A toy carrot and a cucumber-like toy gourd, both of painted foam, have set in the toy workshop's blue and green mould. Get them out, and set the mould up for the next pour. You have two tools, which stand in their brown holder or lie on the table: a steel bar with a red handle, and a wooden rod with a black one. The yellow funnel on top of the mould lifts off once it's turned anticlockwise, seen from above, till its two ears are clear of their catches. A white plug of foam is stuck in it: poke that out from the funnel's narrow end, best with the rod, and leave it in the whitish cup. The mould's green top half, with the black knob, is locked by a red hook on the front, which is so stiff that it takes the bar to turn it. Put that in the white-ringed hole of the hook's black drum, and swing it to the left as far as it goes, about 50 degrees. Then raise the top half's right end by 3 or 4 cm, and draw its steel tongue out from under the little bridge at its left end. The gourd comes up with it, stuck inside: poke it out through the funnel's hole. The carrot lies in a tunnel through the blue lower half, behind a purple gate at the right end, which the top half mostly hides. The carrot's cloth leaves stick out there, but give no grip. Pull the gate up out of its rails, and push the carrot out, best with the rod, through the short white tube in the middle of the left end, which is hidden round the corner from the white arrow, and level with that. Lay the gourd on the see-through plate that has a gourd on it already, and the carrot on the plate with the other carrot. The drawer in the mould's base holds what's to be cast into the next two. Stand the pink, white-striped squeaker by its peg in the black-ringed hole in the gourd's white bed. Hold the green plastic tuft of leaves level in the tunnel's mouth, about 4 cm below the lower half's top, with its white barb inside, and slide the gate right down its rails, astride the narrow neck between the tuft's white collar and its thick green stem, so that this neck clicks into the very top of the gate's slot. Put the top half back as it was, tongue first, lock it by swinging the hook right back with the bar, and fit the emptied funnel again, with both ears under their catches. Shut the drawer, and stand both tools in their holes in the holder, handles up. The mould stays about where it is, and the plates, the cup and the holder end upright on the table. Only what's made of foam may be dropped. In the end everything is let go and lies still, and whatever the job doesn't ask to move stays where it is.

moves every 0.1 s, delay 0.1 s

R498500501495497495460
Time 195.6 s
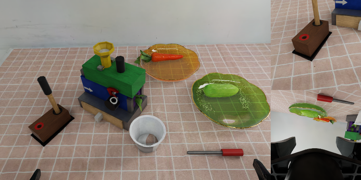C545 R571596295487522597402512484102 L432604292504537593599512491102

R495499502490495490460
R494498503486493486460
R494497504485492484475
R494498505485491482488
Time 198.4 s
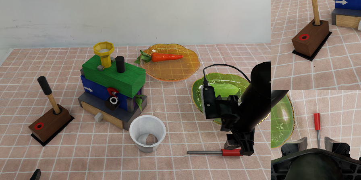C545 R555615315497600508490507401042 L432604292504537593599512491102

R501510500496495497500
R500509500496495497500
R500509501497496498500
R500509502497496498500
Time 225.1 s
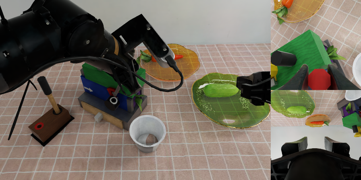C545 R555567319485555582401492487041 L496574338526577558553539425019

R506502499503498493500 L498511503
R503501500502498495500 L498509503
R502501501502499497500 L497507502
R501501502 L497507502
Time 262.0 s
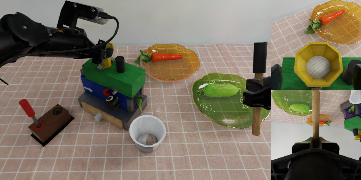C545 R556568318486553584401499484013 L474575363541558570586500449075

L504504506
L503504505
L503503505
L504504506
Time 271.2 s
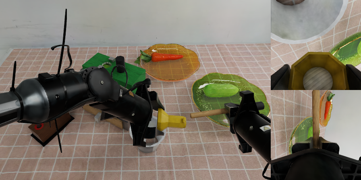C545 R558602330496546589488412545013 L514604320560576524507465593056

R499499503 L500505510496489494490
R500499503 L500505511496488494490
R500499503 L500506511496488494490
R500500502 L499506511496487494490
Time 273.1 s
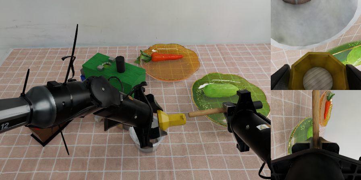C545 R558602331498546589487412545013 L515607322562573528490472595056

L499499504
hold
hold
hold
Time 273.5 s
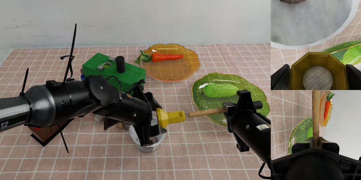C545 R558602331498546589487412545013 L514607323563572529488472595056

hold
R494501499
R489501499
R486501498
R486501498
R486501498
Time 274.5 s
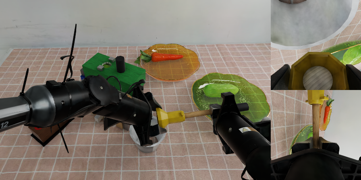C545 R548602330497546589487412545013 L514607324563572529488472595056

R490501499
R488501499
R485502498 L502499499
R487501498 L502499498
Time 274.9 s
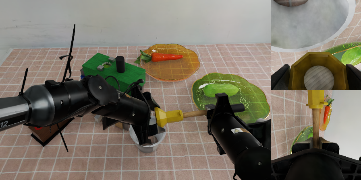C545 R546602330500545589487412545013 L513607324562572530487472595056

R487501498498498501490 L502499498
R488501498 L502499498
R485501498 L502499498
R486501498 L502499498
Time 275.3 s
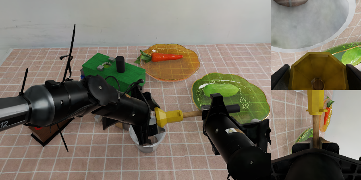C545 R543603330500546589487412546013 L513608324562572530487472595056

R488501498 L502499498
R492501499 L502499499
R495500499
R497500499
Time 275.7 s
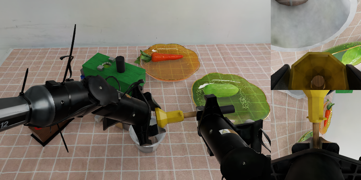C545 R541603329499547588487412546013 L514608324562572530487472595056

R497500499
R497500499
R497500499
R498500500
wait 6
R511499501
R523497502
R532496502
R535497501 L498501500
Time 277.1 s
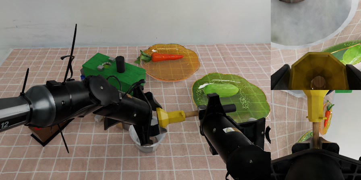C545 R543603330497547588487412546013 L514607324563572530488472595056

R531498501 L497502500
R521499500 L498502500
R516499499 L498502500
R516499499 L498502500
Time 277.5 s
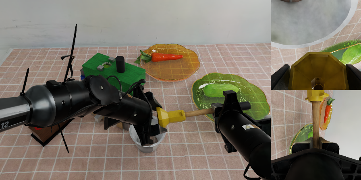C545 R551602331497547588487412546013 L515607324563572530487472595056

R516499499 L498502500
R515499499 L498502500
R514500499 L498502500
R513500499 L498502500
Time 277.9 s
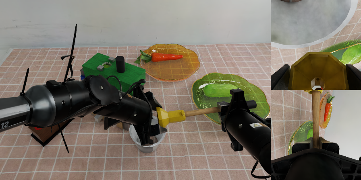C545 R554601331497547588487412546013 L515607324563572530487472595056

R513500498 L498501499
R511501498 L499501499
R508501498 L499501499
R506501497
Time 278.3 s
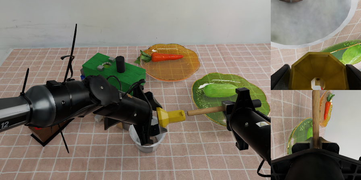C545 R557601331497547588487412546013 L515607324563572530487472595056

R505501497
R505501497 L499501499
R505502497
R505502497
R505501497
R505501498
R505501498
R504501498
R504501498
R504501498
R504501498
R496496497502496499490 L491488503504502502490
R488491496503491498490 L482477507507503504490
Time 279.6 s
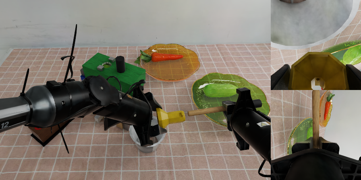C545 R557601331496547588487412546013 L514607324563572529488472595056

R482487496503487498490 L475467509510505505490
R486491496502490498490 L483471509509504503490
R485490496502490498490 L481471508509503504490
R484486496503489497490 L477470508510503505490
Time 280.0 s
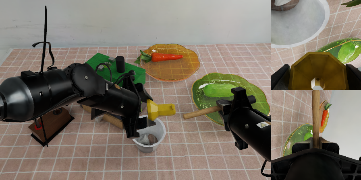C545 R552598330487545588480412542013 L507600326560573532493465593056

R480483495504487497490 L472465509511503507490
R485486497504490497490 L480472508509502505490
R486487495504490496490 L478473506508501505490
R485486494504488496490 L473473506508501507490
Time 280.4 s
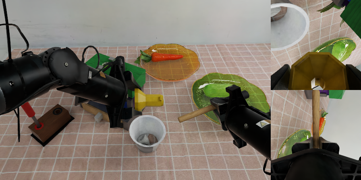C545 R547595329478543587473411537013 L499592328556574537499456590056

R483483492504486495490 L467469507510501508490
R487487494503490496490 L476475506508500506490
R490488494504491496490 L475476505509500507490
R490487492504490494490 L471476505509499508490
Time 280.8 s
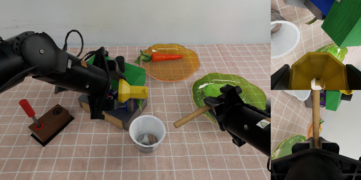C545 R542591326468542585464412530013 L490585329550576542504450586056

R488485490505488493490 L464473506510499510490
R491488493504492495490 L474478506508499507490
R492489493504491494490 L473480507509500508490
R492489491504490492490 L468481508511500510490
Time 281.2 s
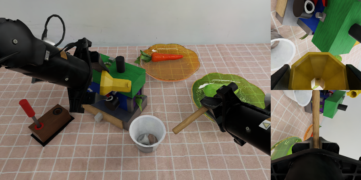C545 R539589324461542582456413523013 L480580330542577548507444583056

R492488489504489491490 L464481509512501512490
R493487488506488488490 L460483511513502514490
R495487488506488486490 L459487512513503516490
R497489491505491488490 L467490510511503513490
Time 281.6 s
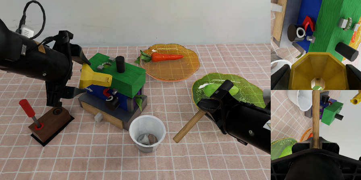C545 R536586320454543578445418514013 L468576333533576556515437576056

R499490491505491487490 L466494510511504515490
R501490491506491485490 L463494512512505517490
R502491493505494488490 L471494511510505514490
R504490495506495487490 L469493511511505515490
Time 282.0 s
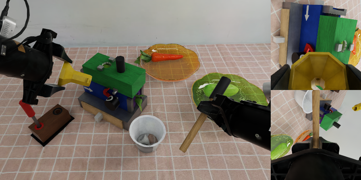C545 R535584317452547574432427502013 L456575335523576561529435570056

R506490495506495485490 L465493511511506517490
R504491497505496489490 L472493510510504514490
R507490498506496487490 L469492509510505516490
R509489498506495485490 L465492508510505518490
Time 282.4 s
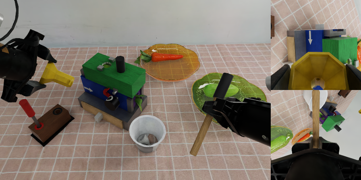C545 R537582315455551574421439494013 L446576337514574565543436564056

R507490499505496488490 L472492507508504515490
R510489500506496486490 L470493506508505516490
R513487501507496483490 L465493506508505519490
R518484503509497480490 L457495506508506523490
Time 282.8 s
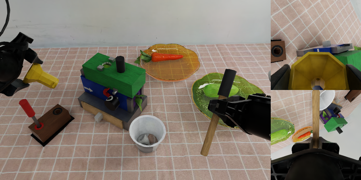C545 R540580315460554574413452488013 L435576338505573568556441558056

R521482504509498478490 L455496506508506525490
R515486503507499485490 L470495506506504518490
R516486503506500486490 L471499508506504517490
R518484504507501486490 L468503511505503517490
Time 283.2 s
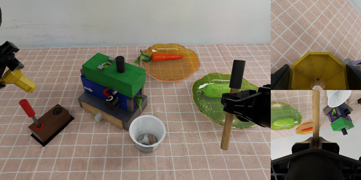C545 R546576316471556577405473484013 L422577338493570571571453553056

R517484503506501487490 L470505511505503516490
R518483503506501487490 L471512514503503516490
R519482503506501487490 L471518516503504516490
R520481504507502486490 L468523518502504517490
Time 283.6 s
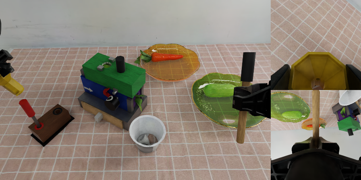C545 R552572318480556581402488484013 L413581341484567573579464550056

R514486502505501490490 L478514514502503512490
R508491501503501495490 L480516513503503511490
R502495500 L479520514503504511490
R500496500 L476527515502505514490
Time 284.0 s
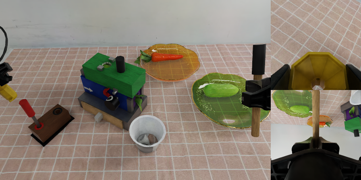C545 R556569319487554583401499485013 L405588343478565573584475548056

R500496500 L483519512502505511490
R499496500 L485520510503505510490
R499496500 L484524509503506510490
R499496499 L481531509502508512490
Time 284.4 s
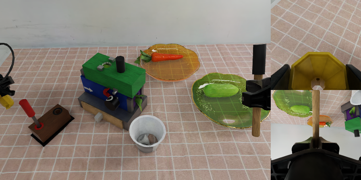C545 R556569319488554583401500485013 L399598346474563573588485545056

R499496500 L487521507502507509490
R499496500 L491519506502506508490
R500496500 L494518505503506507490
R500496500 L494520505503506507490
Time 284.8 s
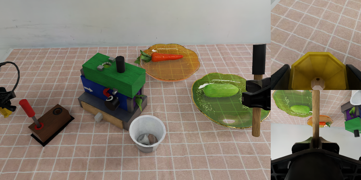C545 R556569319488554583401500485013 L394608346473562574592495538056

R499496500 L494518504503504505490
R499496499 L496513504503502503490
R499496499 L498509505503501501490
R499496500 L499507505504500501490
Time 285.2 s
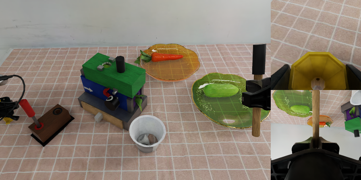C545 R556569319488554583401500485013 L393615346474561575594499533056

R499496500 L498506505504500500490
R500496500 L498504504503500501490
R500496500 L499504504503500500490
R499496500 L499504504503500501490
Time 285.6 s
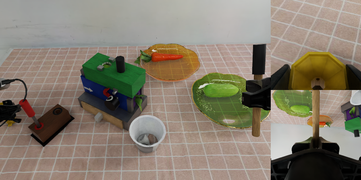C545 R556569319488554583401500485013 L393618346474561575594499533056

R498496499 L499504504503500501490
R499496499 L499501504503500501490
R500496500 L499501503
R500496500 L500501502
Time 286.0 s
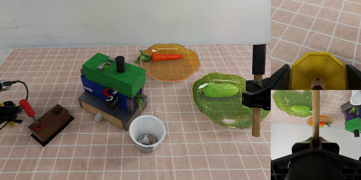C545 R556569319488554583401500485013 L393619347474560576594499533056

R499496500
R498496499
R499496499
R499496500
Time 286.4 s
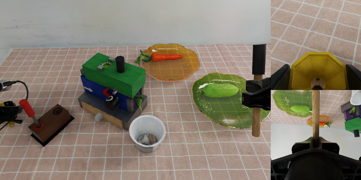C545 R556569319488554583401500485013 L393619347474559576594499533056

R499496500
R499496500
R499496500
R500496500
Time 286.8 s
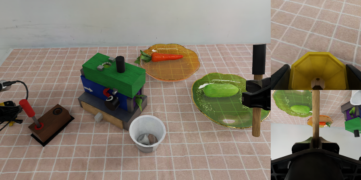C545 R556569319488554583401500485013 L393619347474558577594499533056

R499496500
R499496500
R490497500501493497490 L500500500500500500523
R481498502500487492490 L500500500500500500523
R474498503499482489490 L502487493500500500518
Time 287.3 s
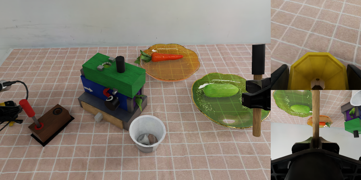C545 R556569318487554583402503482013 L393620347474558577594499533067

R470497503500480489490 L504472488
R468499503500479490490 L507461483501500500464
R469499503501479491490 L507456482502500501464
R476498503501485494490 L504468485502500501479
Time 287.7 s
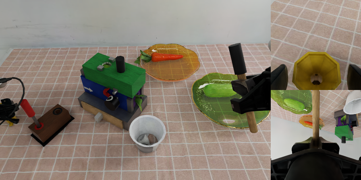C545 R548569319477558578409515462013 L394612343474558577594498534054

R478497503502487495490 L505469484505500502500
R480495503502488496490 L506466482508500503500
R478495503503486495490 L507459480511499504500
R482496502502489497490 L505468486508499503500
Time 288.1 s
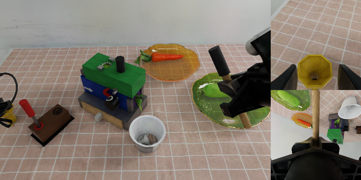C545 R542569320471560574417523449013 L397602338473553580594498533042

R482496503503489497490 L506469484509500503500
R481495503503489497490 L508467480510500503500
R478494504504487496490 L511462476512500504500
R483494503503490498490 L507470483510500503500
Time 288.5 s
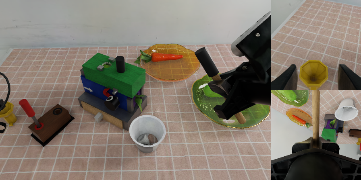C545 R537569321466561571425529440013 L399592332471543585594497533042

R488495502502494500490 L512472484510502502500
R493496501501497502490 L519471482512503502500
R495496501 L525466479514505502500
R495496502 L533469488513508500500
